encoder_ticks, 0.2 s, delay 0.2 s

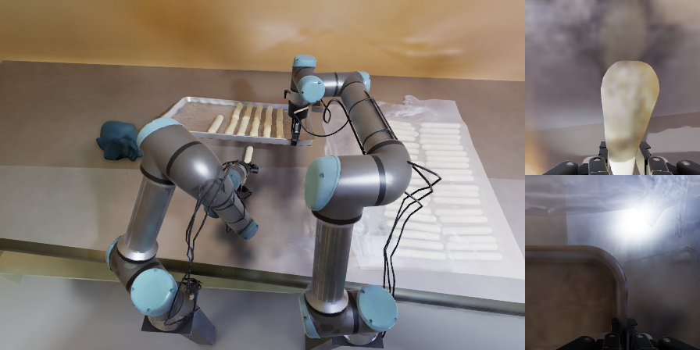R joints 98 -61 68 -80 -87 -80, 589 -81 213, -29 1 -96, -95 4 29, 9. L joints 49 -55 131 -211 -66 -23, 596 111 41, 76 -11 -64, 14 99 -1, 31. Camera -181 15 1080, 57 2 -82, 6 -100 2
3161,1355,2821,1136,1057,1134,9,2603,1421,3541,-352,1300,1789,31

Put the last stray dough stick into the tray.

3164,1325,2898,1058,1053,1138,0,2458,1217,3738,-196,1384,1581,31
